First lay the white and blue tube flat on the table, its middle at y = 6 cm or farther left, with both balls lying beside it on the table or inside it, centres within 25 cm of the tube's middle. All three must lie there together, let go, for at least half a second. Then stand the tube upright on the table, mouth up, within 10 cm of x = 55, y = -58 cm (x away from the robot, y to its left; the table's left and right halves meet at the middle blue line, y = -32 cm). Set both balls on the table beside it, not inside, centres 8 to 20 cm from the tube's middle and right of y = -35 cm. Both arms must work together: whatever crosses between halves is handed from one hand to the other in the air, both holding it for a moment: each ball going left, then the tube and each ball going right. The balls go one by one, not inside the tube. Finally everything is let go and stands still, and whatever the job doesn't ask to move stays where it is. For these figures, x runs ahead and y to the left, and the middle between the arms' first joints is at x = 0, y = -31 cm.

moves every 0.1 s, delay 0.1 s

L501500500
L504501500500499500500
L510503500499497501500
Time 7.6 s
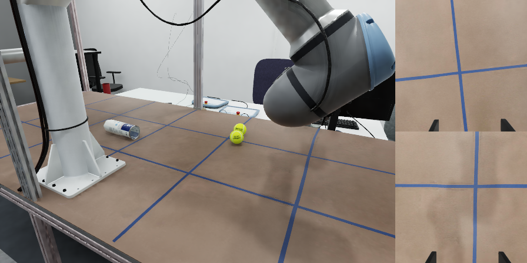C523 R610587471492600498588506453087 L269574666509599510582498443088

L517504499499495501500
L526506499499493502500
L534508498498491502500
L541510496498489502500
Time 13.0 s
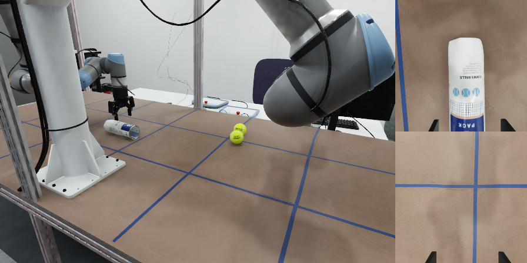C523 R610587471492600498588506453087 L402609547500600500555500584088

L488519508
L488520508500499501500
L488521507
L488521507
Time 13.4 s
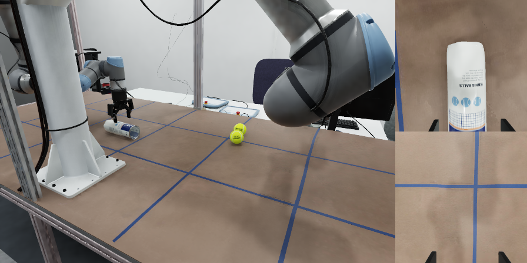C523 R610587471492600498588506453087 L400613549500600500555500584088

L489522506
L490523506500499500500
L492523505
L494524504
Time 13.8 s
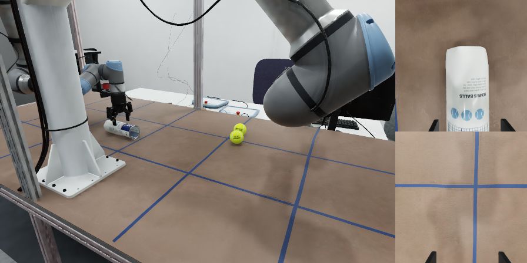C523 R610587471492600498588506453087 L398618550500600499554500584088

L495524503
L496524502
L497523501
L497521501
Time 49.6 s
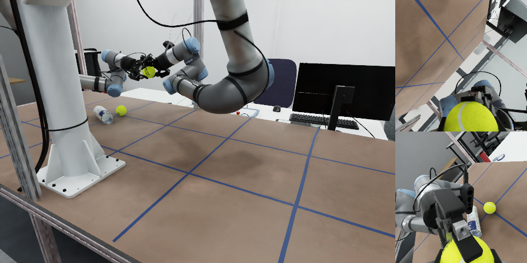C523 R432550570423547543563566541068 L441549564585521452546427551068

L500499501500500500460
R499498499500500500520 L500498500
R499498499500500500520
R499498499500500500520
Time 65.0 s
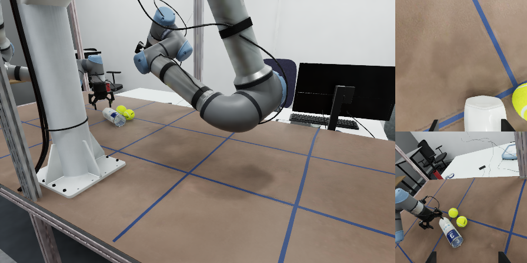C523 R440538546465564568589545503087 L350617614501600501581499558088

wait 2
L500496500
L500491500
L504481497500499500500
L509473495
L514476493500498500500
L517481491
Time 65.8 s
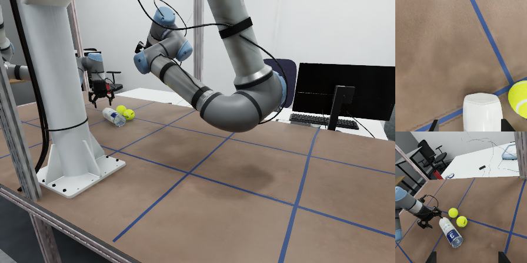C523 R440538546465564568589545503087 L351613614501600501581499559088

L519487491
L519492491499498500500
L518495491
L516497491
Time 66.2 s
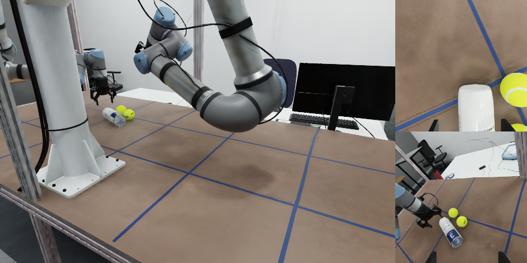C523 R440538546465564568589545503087 L355609612501600501580499560088

L515498491
L513499492500499501500
L512499492
L511499493
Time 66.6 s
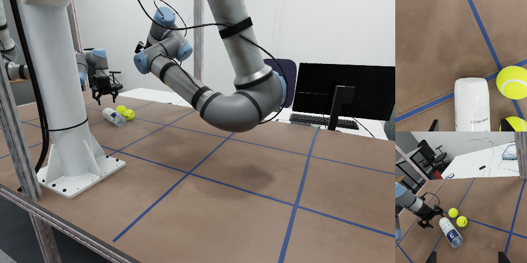C523 R440538546465564568589545503087 L359608611501600500580499561088

L510499494
L509500494500499500500
L508500495
L507500495
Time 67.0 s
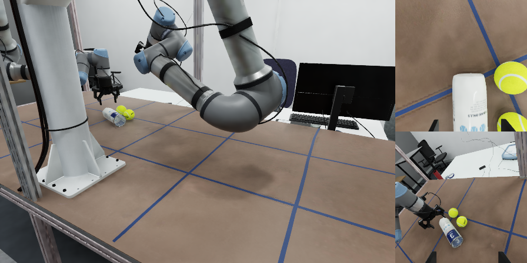C523 R440538546465564568589545503087 L361608609500600501579499561088

L507500495
L506500496
L505500496
L504501497
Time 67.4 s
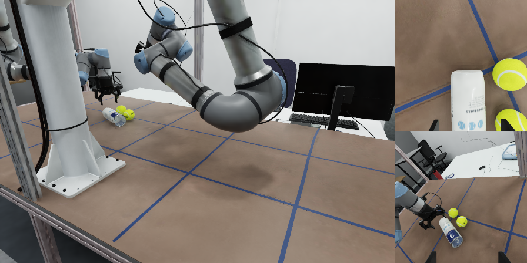C523 R440538546465564568589545503087 L363608608501600500579499561088

L504501497
L504501497
L504501497
L504501497
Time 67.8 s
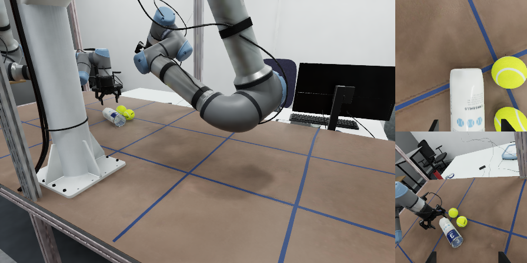C523 R440538546465564568589545503087 L364607608501600500579499561088

L503501497
L503501497500499501500
L503501497
L503501497
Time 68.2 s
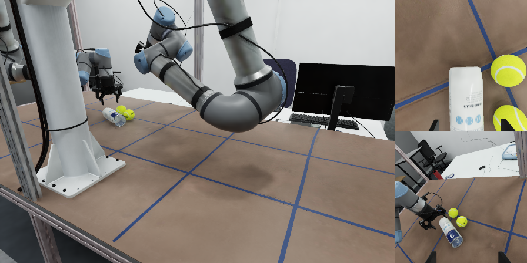C523 R440538546465564568589545503087 L365607607501600500579499562088

L504501497
L503501497
L503501498
L501502498
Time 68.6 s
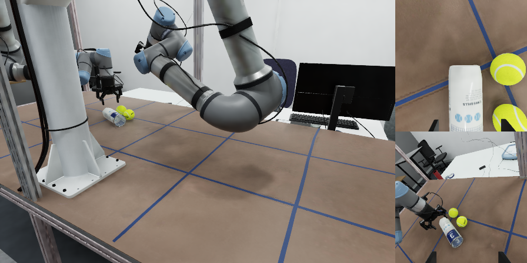C523 R440538546465564568589545503087 L366607607500600501578499562088

L501502499
L500502499
L500502499
hold
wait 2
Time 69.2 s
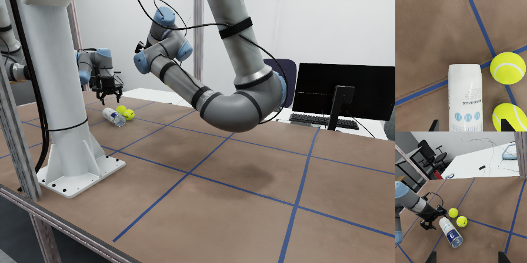C523 R440538546465564568589545503087 L366607607500600501578500562088

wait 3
L497504503
L495508506
L492513508
L490516510499499500500
L490518510
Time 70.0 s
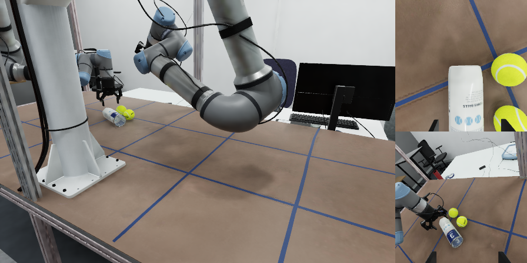C523 R440538546465564568589545503087 L365609607500600500578500562088

L491519509
L492520508
L493521507
L495523505
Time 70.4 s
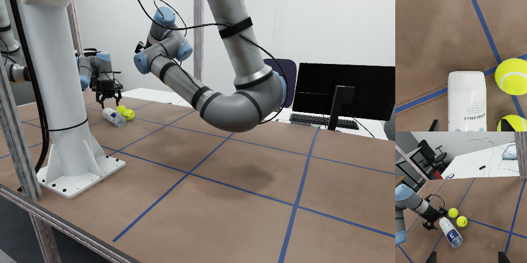C523 R440538546465564568589545503087 L363614609500600500578500563088

L497524503
L498524502
L498524501
L499524500
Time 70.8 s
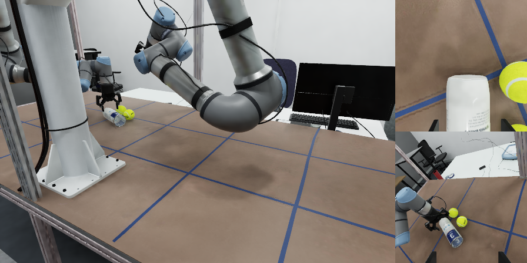C523 R440538546465564568589545503087 L362619610500600500578500563088

L500524500
L500522500
L501519500
L501515500
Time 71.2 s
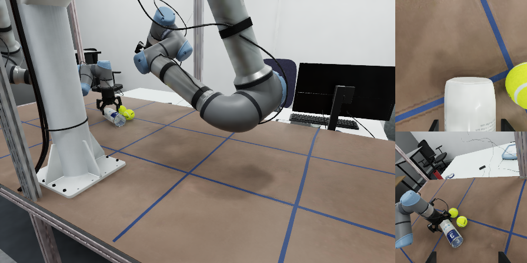C523 R440538546465564568589545503087 L362625610500600500578500563088

L501511500
L501507500500500500494
L500503500500500500494
L500501500500500500487
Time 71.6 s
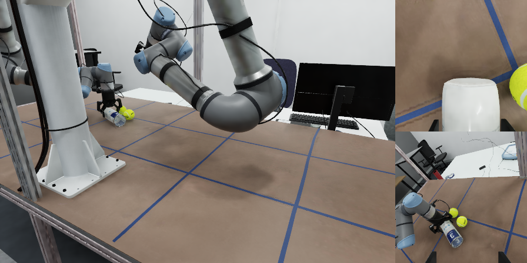C523 R440538546465564568589545503087 L362628610500600500578501563088

L500500500500500500487
L500499500500500500480
L500499500500500500484
L500498500500500500460
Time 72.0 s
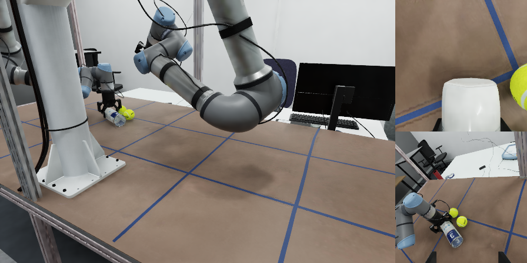C523 R440538546465564568589545503087 L362628610500600500578501563077

L500498500500500500460
L500485500500500500460
L501473500500500499460
L514456493498500496460
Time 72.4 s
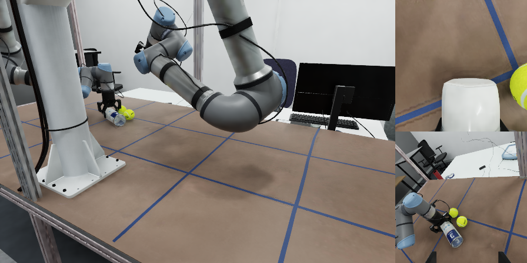C523 R440538546465564568589545503087 L362627610500600500578501563073

L526443486495500492490
L543439476493501487490
L557437469491501483490
L548452474492501485490
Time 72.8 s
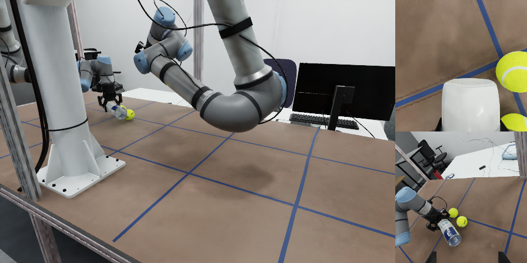C523 R440538546465564568589545503087 L368616607505600496578498563073

L554453471491501483490
L558453469491501482490
L565449464490502480490
L552459471492501484490
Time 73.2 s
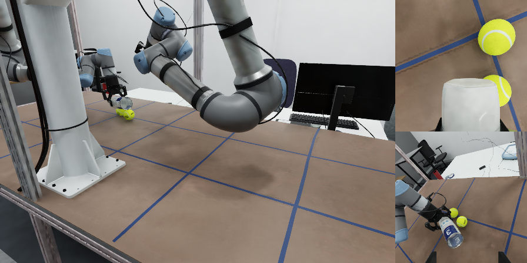C523 R440538546465564568589545503087 L381604600519598489578492563073

L555456469491502483490
L558455468491502483490
L564450465490502481490
L570446462489502479490
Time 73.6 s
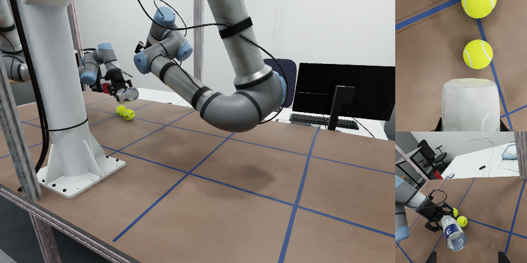C523 R440538546465564568589545503087 L395594592533593481577486562073

L554457471492501484490
L556456469491501483490
L557455468491501482490
L564450464490501480490
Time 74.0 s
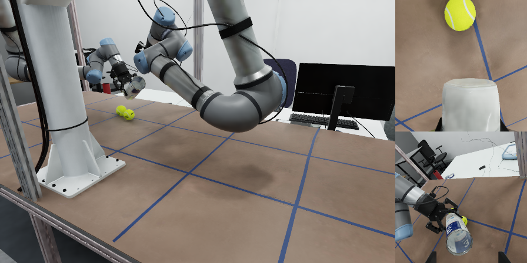C523 R440538546465564568589545503087 L410582584546585474575479563073

L560454465491501481490
L554458468491501483490
L538470477494501488490
L524481486496501493490
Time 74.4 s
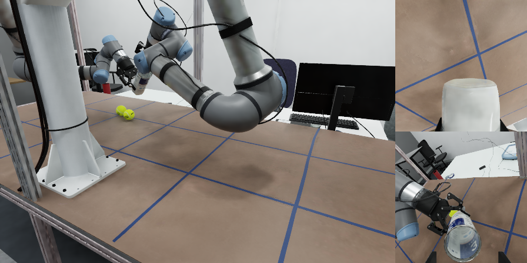C523 R440538546465564568589545503087 L424572576558574467571472564073

L513489492498501496490
L507495496
L503498498
L501499499
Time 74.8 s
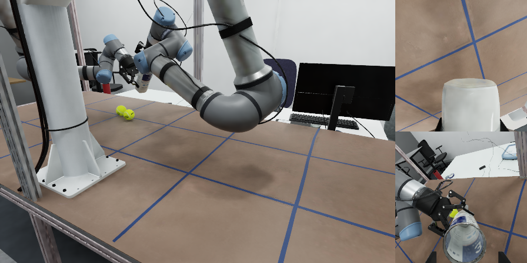C523 R440538546465564568589545503087 L429568573562571465570471565073

hold
hold
hold
R498501503 L501498498
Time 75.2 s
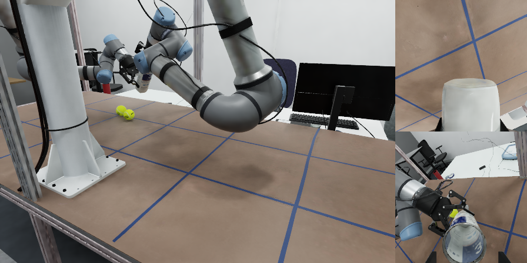C523 R440538546465564568589545503087 L429568573562570465571470564073

R496502506 L503495495
R494504509 L504493492
R493506511 L505490490
R493507512 L506490490
R493508512 L506489490
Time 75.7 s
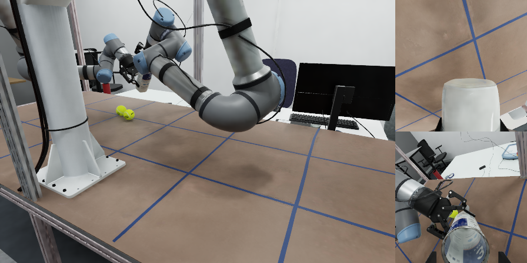C523 R439539548465564568589545503087 L430567571562570465571471564073

R494507510 L505491491
R495505508 L504493493
R497503505500500501494 L502495495
R498502503500500501494 L501497497
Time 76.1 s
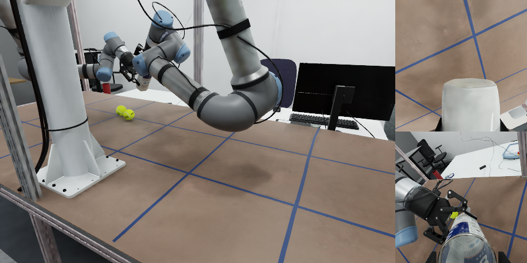C523 R438541551465564568589545503087 L431565569562570465571471564073

R499501502500500501487 L501498499
R499500501500500500487
R499499501500500500482
R500499500500500500483 L500499500
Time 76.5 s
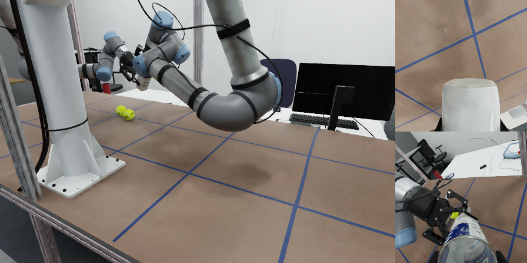C523 R437541551465564568589546503079 L431564569562571465571471564073

R500499500500500500460
R500499500500500500460
R500499500500500500460 L500498500
hold
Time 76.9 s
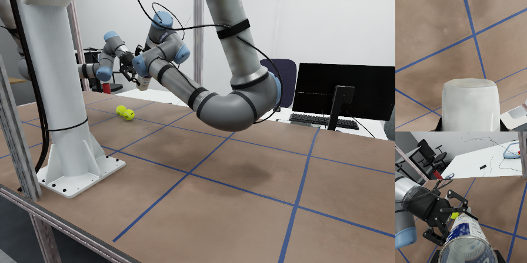C523 R437541551465564568589546503077 L431564569561571465571471565073

L500498499500500500515
L500498499500500500515
L500498499500500500515
L500498499500500500515
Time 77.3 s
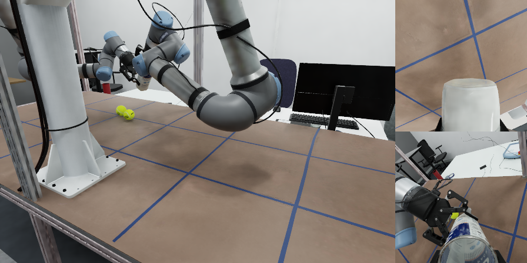C523 R437541551465564568589546503077 L431564569561571465570471565073

R503493498 L495489502500500499515
R506487496 L489481506
R511478494 L481468511
R515471492 L474457516
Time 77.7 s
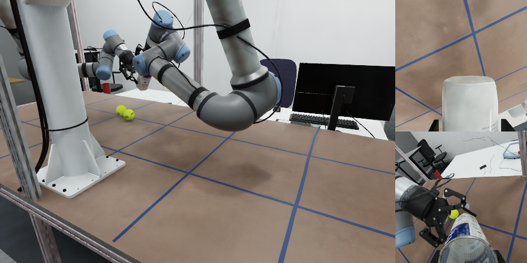C523 R438540551465564568589546503077 L431561568562570465570470564088

R513476493 L478464514
R510483494 L484474511
R507490496 L490485507
R504495498 L494493505
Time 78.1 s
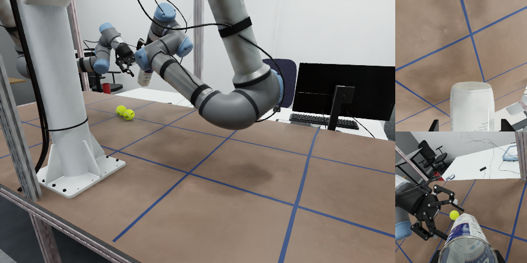C523 R441534549465564568589546503077 L426553571562570465570470564088

R503498499 L496497503
R502499499 L497499503
L498500502
hold
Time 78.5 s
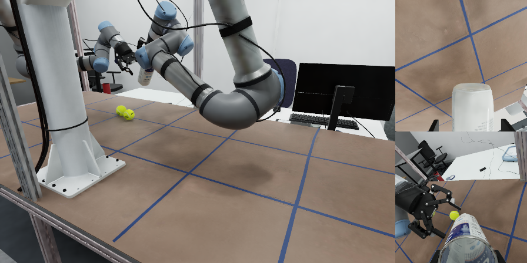C523 R441533549465564568589546503077 L425551572562570465570470565088

hold
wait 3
R504506502499500498490
R517522507495500492490
R538546513488499485490
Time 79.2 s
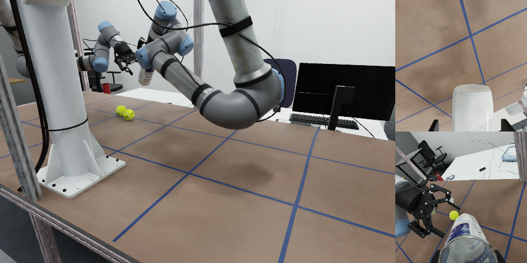C523 R442533549465565568589545503077 L424551572562570465570470565088

R563570517480499477490
R589588518472499472490
R576572513476499477490
R593576507471500477490
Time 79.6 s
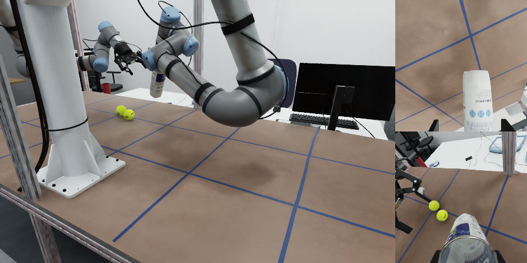C523 R455548553477578558595530498077 L424551572562570465570470565088

R606575499466501480490
R587558497472501485490
R597556489469503487490
R599549482468504490490
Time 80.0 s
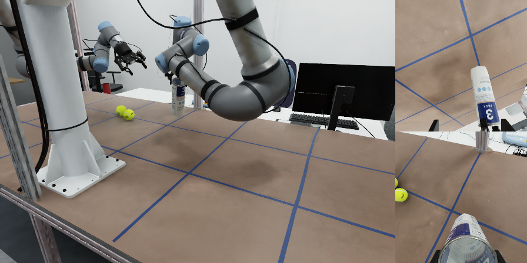C523 R478566553492593536599511492077 L424552572562570465570470565088

R600543477467505493490
R590534476470506496490
R570523479477505499490
R545513486485504500490
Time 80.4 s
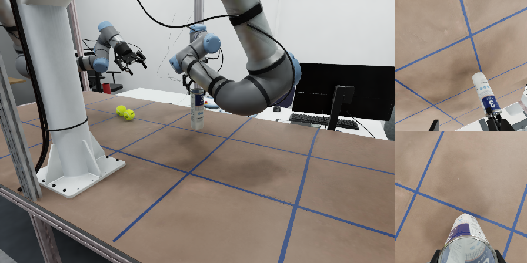C523 R501577548500599510599501487077 L425552572562570465570470565088

R526506492491502500490
R513503496495501500490
R506501499
R502500500
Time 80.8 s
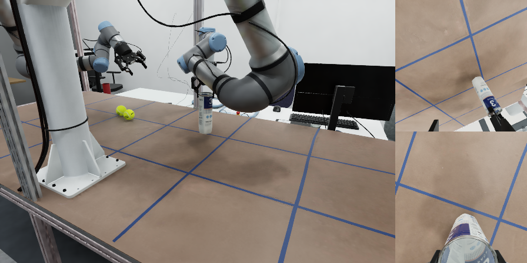C523 R509580545500600500599500484077 L425552572562570465570470565088

hold
hold
hold
hold
